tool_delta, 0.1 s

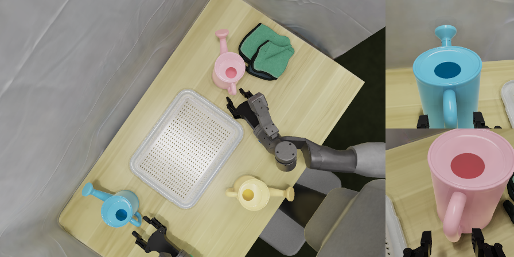R 136 963 151, -46 50 73, 85 0 53, 43. L -160 945 -256, -79 21 57, 59 0 81, 49. Camera 1042, 0 100 5, 100 0 0

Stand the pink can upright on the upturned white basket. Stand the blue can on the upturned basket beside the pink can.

R502500509500500500501 L500500508500500500501
